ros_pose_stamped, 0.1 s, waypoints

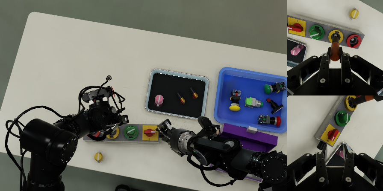R 323 -22 159, 22 47 -85, 62 61 49, 39. L 314 158 178, 5 2 -100, -39 92 0, 23. Camera 135 9 1374, 25 4 -97, 18 -98 0
right_pose: {position: {x: 0.3230, y: -0.0224, z: 0.1595}, orientation: {x: 0.352, y: 0.896, z: 0.270, w: 0.015}}
right_gripper: {position: 0.0394}
left_pose: {position: {x: 0.3137, y: 0.1575, z: 0.1777}, orientation: {x: -0.197, y: 0.980, z: 0.006, w: 0.029}}
left_gripper: {position: 0.0227}

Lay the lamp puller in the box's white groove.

right_pose: {position: {x: 0.3236, y: -0.0723, z: 0.1767}, orientation: {x: 0.064, y: 0.965, z: 0.239, w: 0.083}}
right_gripper: {position: 0.0398}
left_pose: {position: {x: 0.3134, y: 0.1574, z: 0.1777}, orientation: {x: -0.197, y: 0.980, z: 0.005, w: 0.028}}
left_gripper: {position: 0.0086}
